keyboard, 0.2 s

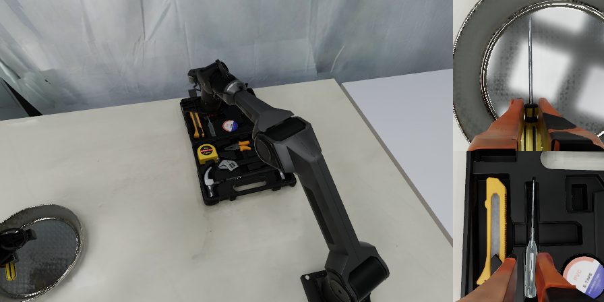R -44 638 650, -11 93 36, 96 0 28, 16. L -466 652 208, -10 98 17, 85 -1 52, 14. Camera 717, 1 78 62, 100 -2 0

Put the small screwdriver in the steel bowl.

R> x1 L> f13 x14
